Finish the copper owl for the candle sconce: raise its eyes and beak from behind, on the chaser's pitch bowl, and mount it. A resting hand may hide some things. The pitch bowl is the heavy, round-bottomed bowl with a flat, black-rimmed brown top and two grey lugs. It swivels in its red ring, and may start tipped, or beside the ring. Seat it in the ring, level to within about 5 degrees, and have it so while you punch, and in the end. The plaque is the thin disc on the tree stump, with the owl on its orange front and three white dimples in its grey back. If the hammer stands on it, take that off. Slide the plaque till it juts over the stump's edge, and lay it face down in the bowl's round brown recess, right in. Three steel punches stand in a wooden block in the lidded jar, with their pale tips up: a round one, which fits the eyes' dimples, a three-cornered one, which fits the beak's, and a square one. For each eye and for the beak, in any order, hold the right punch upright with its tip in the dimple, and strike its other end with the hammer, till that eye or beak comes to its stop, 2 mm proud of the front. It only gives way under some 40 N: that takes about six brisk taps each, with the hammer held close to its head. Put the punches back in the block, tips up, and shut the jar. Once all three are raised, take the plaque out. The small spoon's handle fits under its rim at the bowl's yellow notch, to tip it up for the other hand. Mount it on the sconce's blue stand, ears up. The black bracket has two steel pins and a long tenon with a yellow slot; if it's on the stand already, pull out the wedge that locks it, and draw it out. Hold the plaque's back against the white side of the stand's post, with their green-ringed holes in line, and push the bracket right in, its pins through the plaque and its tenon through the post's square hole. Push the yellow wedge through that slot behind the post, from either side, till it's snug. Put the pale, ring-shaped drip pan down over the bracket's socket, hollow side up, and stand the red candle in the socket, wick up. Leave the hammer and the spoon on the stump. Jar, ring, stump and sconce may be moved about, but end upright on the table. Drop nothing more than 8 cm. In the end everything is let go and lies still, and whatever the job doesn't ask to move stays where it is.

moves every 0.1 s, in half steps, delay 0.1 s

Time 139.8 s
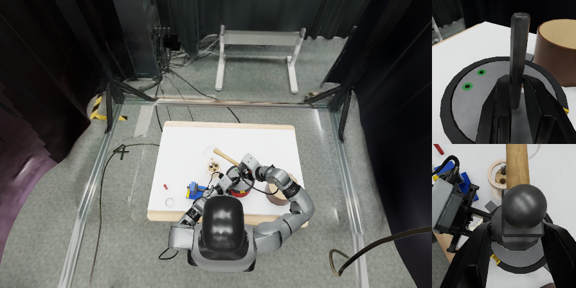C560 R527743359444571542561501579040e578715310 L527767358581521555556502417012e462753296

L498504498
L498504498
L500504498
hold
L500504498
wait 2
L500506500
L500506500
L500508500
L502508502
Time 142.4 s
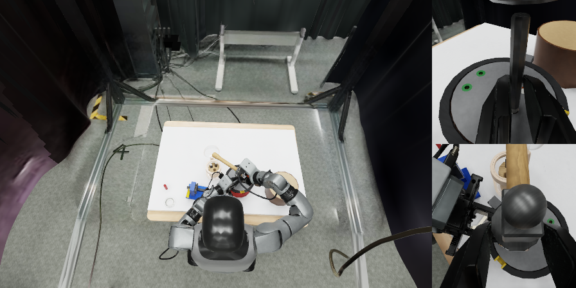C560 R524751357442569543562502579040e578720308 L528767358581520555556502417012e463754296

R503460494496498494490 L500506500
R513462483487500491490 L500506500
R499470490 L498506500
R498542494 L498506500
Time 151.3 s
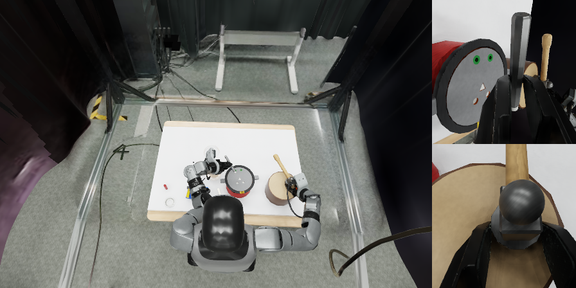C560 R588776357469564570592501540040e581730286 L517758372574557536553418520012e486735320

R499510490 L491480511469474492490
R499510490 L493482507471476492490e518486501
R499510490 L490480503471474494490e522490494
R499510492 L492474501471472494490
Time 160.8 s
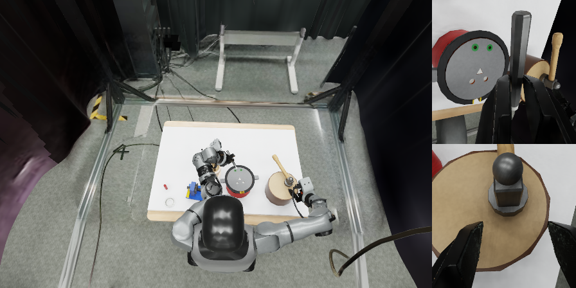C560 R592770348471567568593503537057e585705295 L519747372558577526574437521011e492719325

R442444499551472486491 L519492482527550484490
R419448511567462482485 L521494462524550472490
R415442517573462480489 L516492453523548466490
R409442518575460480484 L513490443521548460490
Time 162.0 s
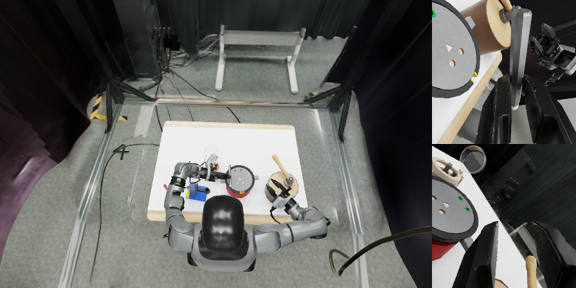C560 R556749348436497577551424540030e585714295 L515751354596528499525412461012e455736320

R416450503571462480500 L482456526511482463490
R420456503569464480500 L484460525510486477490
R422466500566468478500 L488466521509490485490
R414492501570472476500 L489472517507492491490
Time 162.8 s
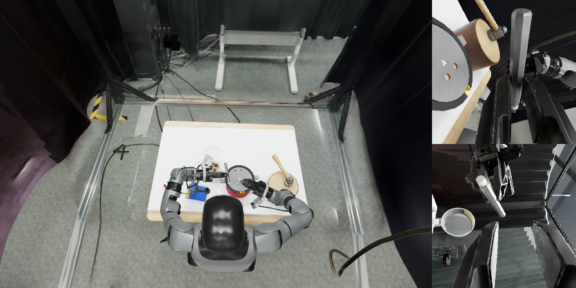C560 R524748348408475531518405475030e576726306 L513749355599513506514409460012e452738316

R450516506537492487500 L491478515505494494490
R465502509519496492500 L491478515505494494490
R469492509510496497500 L491478515505494494490
R481488508 L491478515505494494490
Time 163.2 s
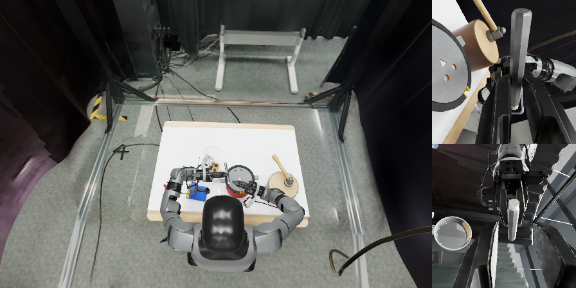C560 R518752349406477526512408462030e571730309 L513748356599512506514409460012e452738316

R484486503e496506498 L493478515505494494490
R490488501e498506498 L493478515505494494490
R492484503 L493478513507494493490
R494484504 L493476513507494493490
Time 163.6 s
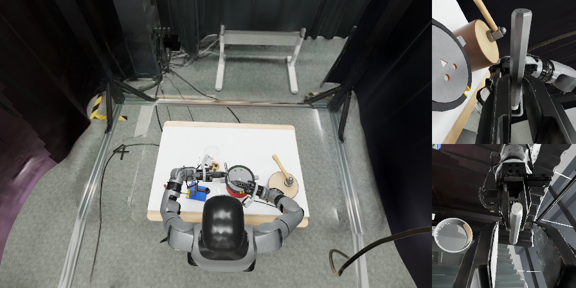C560 R516752349406478525511409461030e571730309 L513749356599512507514409460012e452738316

R494486504 L493476513507494493490
R494486504 L491476515505494494490
R494486504 L491476515505494494490
R492484503 L491476515505494494490
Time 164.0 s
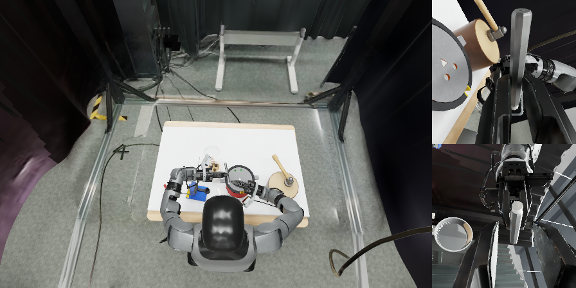C560 R516752349406478525511409461030e571730309 L513749355599513506514410460012e452738316

R492484503 L493476515505494494490
R492484503 L493474515507494491490
R494484504 L493474515507494491490
R492484503 L493474515507494491490
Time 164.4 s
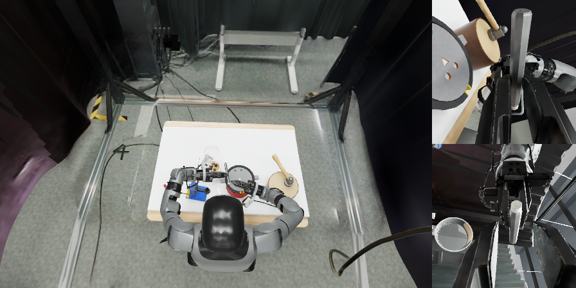C560 R516752349406478525511408461030e571730309 L513749355599513506515409460012e452738316

R492484503 L491476515505494494490
R494484502 L491476515505494494490
R494484504 L493476515505494492490
R494484504 L493474515507494491490
R494484504 L493474515507494491490
R494484502 L493474515507494493490
R492484503 L493476515507494493490
R494488502 L493476515507494493490
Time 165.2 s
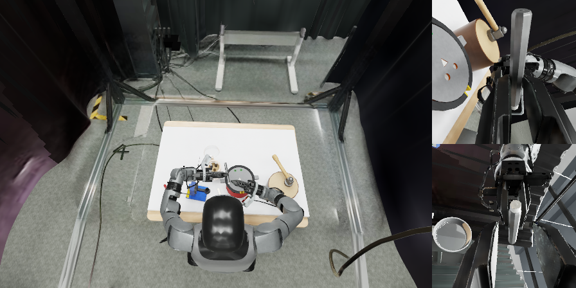C560 R516752350406478525511409461030e571730309 L513749356599513507515409460012e452738316

R494490502 L493474515505494492490
R494490502 L493474515505494492490
R496490502 L493474515505494492490
R496490502 L493474515507494491490
R490490503 L491474515507494491490
R486488505 L491478513505496494490
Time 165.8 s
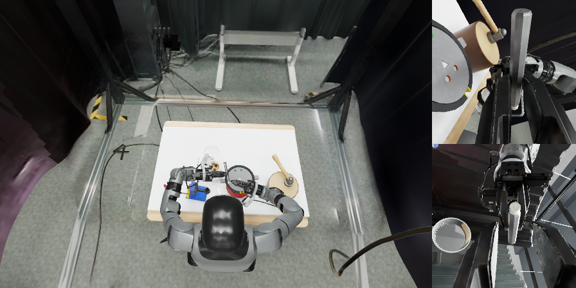C560 R516751350406477525512409461030e571730309 L513748356599512508514410460012e452738316

R486488505 L491482511506496496490
R488486503 L493484511504496498490
R492488503 L493486509504496496490
R494488502 L495486508504496496490
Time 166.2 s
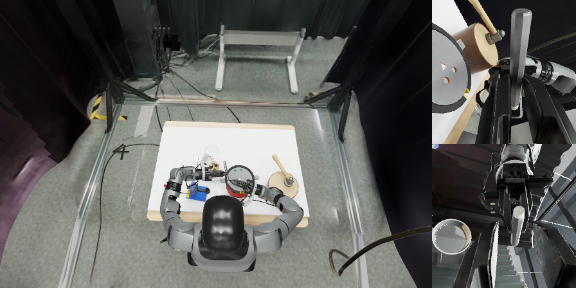C560 R515751350406478524511409461030e571730309 L512748356599512508514410460012e452738316

R496488502 L495484508506496496490
R496488502 L495484510506496496490
R496488502 L495484510506496496490
R496490504 L495486510504496496490
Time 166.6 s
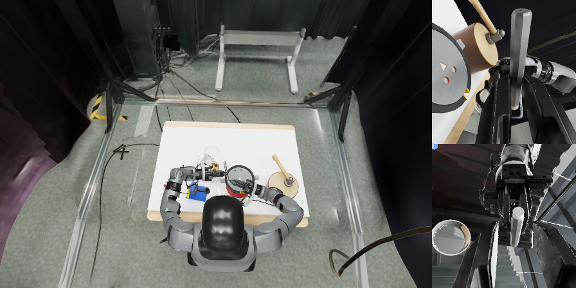C560 R515751350406478524512409461030e571730309 L512747356599512508514410459012e452738316

R496490504 L495486508504496496490
R496492502 L495486508504496496490
R496492502 L495486508504496496490
R496492502 L495486508504496496490
R496492502 L495486508506496496490
R496492502 L495486508504496496490
R496492502 L495484508506496496490
R498494500 L495486508504496496490
R498496500 L495486508504496496490
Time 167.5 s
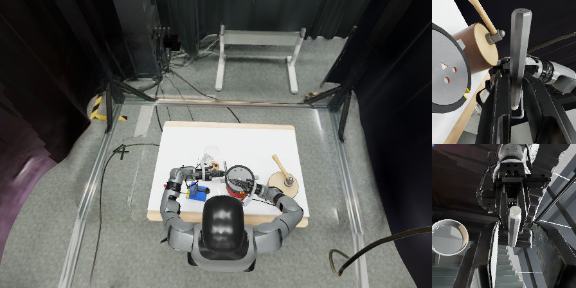C560 R514750350406477524512409460030e571730309 L512747356599511508514410459012e452738316

L495486508504496496490
L495486508504496496490
L495486508504496496490
L495486508504496496490
L495486508504496496490
L497488506
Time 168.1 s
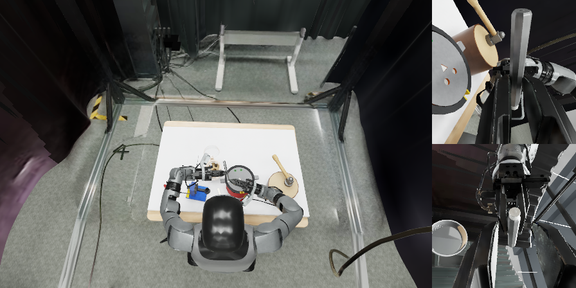C560 R514750350406476524513409461030e571730309 L512746357599511509513410459012e452738316

L498494504
hold
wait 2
R492496503500504506500
R486494505499508508500
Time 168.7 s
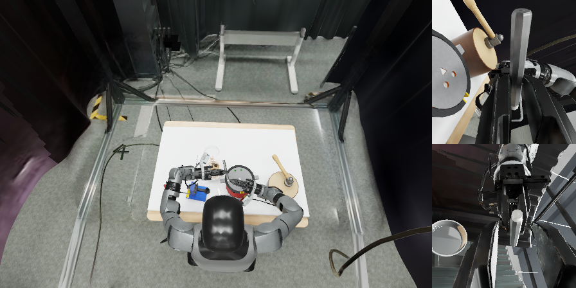C560 R514750350406476524513409461030e570730309 L512746357599510509513410458012e452738316

R484494505499510510500
R488494505501508508500
R488494505500504506500
R488494505
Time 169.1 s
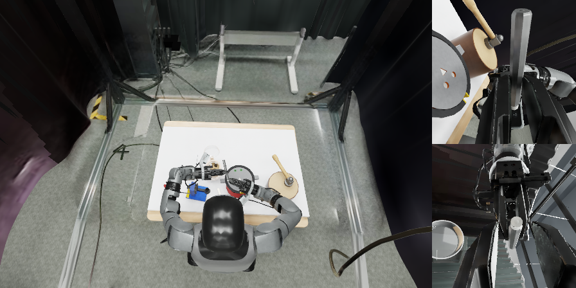C560 R511748351408471528516410460030e570732309 L512746358599510510513410458012e452738316

R486496505
R492496503
R496498500
R500500500500502500471
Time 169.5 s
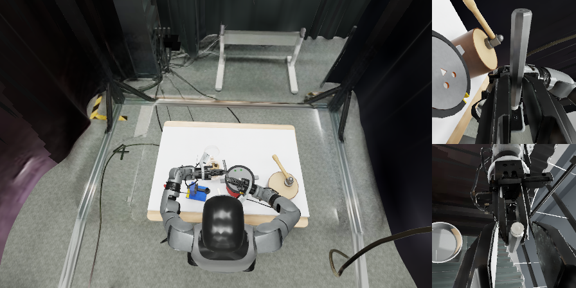C560 R509748351409471528517410461030e569732309 L512746358599510510513410458012e452738316

R502500502500502500471
R502502500500502500484
R502502500500502500489
R502500500500500500489
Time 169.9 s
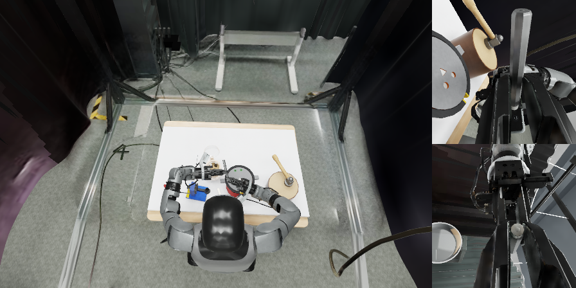C560 R509748352409471529517410460012e569732309 L512746358599509510513410458012e452738316

R502500500500500500489
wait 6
L500500500500500500525
L498500500500500500525
L498500498500500500520
hold
hold
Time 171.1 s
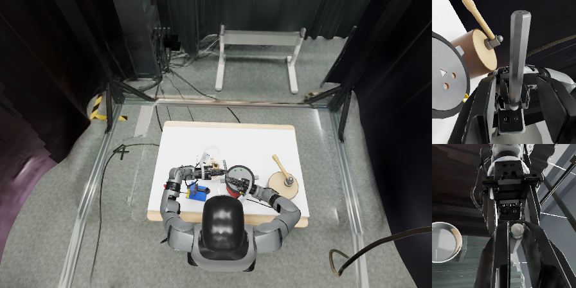C560 R509748352409471529517410461012e569732309 L512745358599509510512410458036e451738316

hold
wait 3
L472498496
L441496495
L403496494508490501500
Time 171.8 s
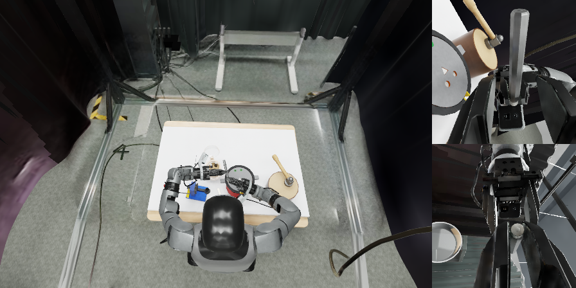C560 R509748352409471529517410461012e569732309 L507745357599509511513410458036e448737313

L385498491516482503500
R498502506474508504490 L371496495524474502500
R495502512449514508490 L371490499528474500500
R493496515429516514490 L404490502524480500500
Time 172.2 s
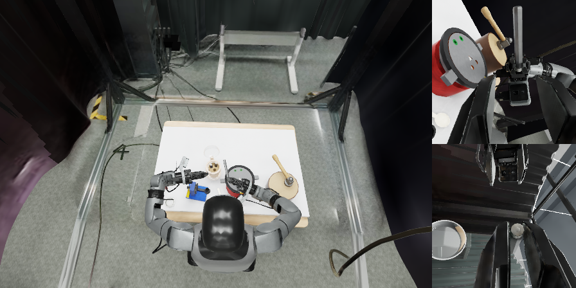C560 R510749352410473534515407467012e570732308 L488746356597510522520414454036e438735306

R489490515425516518490 L436492505518486501500
R489490515425518518490 L470494506510492501500
R487492511425518518490 L482498505504494502500
R489492513425518516490 L492500503
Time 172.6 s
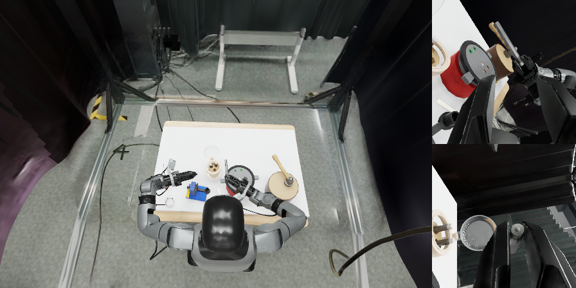C560 R509749356418489556522403513012e574731304 L478745356595507530523418448036e434733300

R489492513425516516490 L494502500
R487492513425516516490 L494502500
R487496511425518516490 L494502502
R489496509427518516490 L494502502
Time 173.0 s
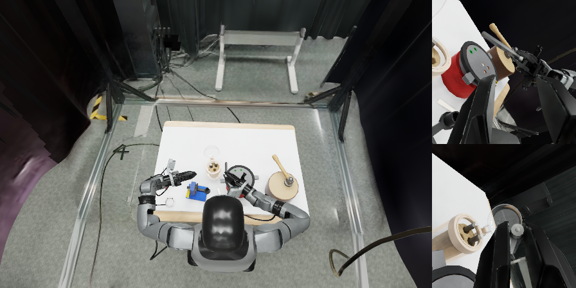C560 R508749359426511566534420551012e576728303 L478745356595507531523418448036e434734300

R491494509429518516490e498478524 L494502502
R491494509433520516490e494478531 L494500502
R491498509433522516490 L494502502
R491502507431530520490 L494502502
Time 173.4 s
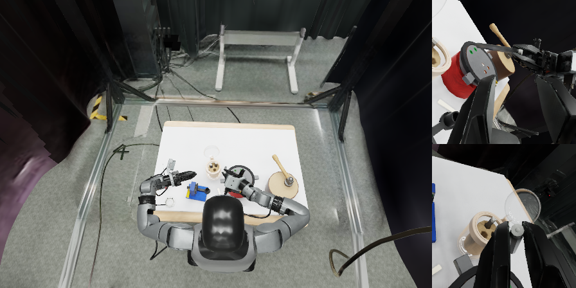C560 R507749361432530567546446570012e575726307 L477745356595507531523418448036e434734300

R493498511432538524490 L494502502
R495496506442538523490 L494502502
R499496508451536518490 L494500502
R503496508467528513490 L496502502
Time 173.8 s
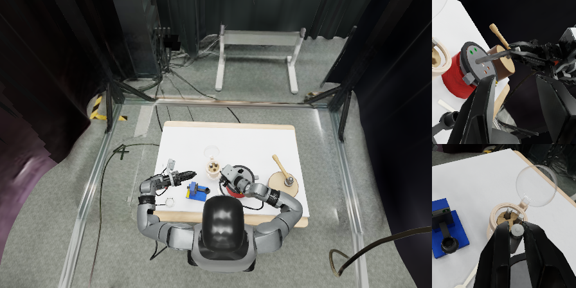C560 R505750362443550566568484571012e570727313 L477745356595507531523418448036e434733300

R501494508475520510490
R503494508481518510490 L496502500
R497490508483516509490
R497490506491510507490
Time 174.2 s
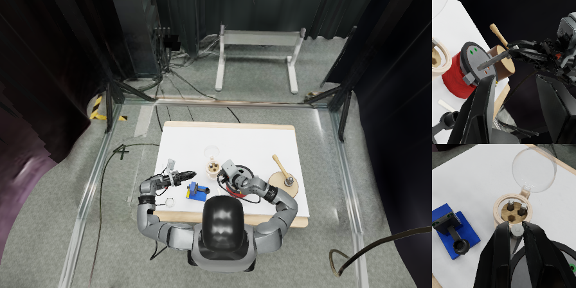C560 R506750363448556564576496565012e567728315 L477745356595507531523418448036e434733300

R498490506496504504490
R500490506
R498490504
R498490504
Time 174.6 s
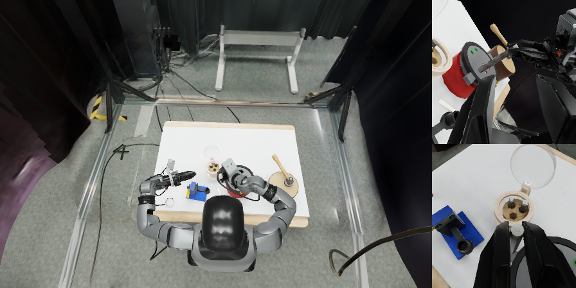C560 R506750363449559563578500563012e566728316 L477745356595507531524418448036e434733300

R498490504
R496490504
R496490504
R496490504
R496490504
R498490504
R498490504
R498492504
R498492504
R498492504
R498492504
R498492504
R498492504
R498494502
R498494502
R498494502
R498494502
R498494502
R498494502
R498494502
R468490529502500504490
R438488555502500506490
R437498565
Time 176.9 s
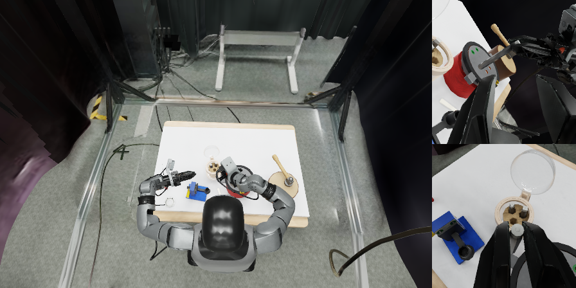C560 R502748366447557564578501563012e563727318 L477745356595508532524418448036e434733300

R459514560
R478518548
R483518542
R494512527
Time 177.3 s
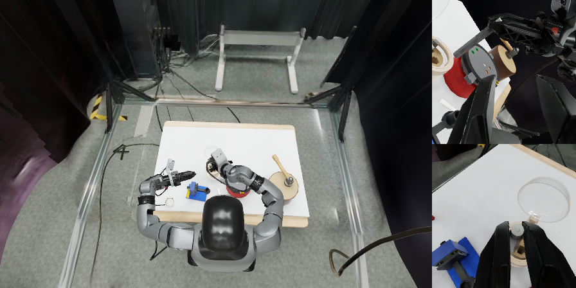C560 R493750376447557564578503562012e554725323 L477745356595508532524418448036e434733300

R497504514
R498498504
R496496502
R496496502
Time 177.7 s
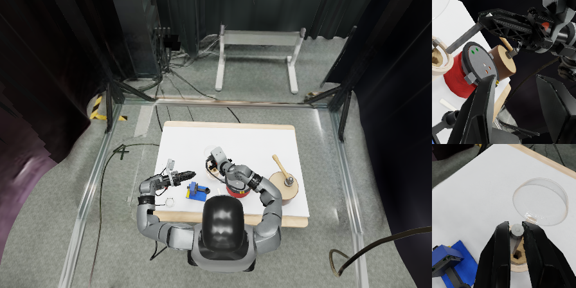C560 R494751377448557564579502562012e552725324 L477745356595508532524418448036e434733300

R496496502
R496496500
R496496500
R494494500
R494494500
R496496500
R496496500
R496496500
R496496502
R496496500
R496496500
R496496500
R496496500
R496496500
R498496500
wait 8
R504504502
R508508503502500502490
R510510503
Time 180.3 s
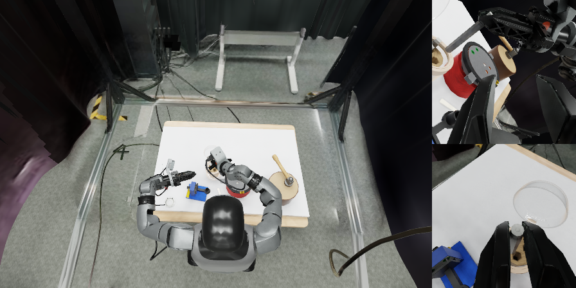C560 R493750377448556564578501562012e552725324 L477745356595508532524418448036e434733300

R510514503
R510512503
R510514503
R510518503
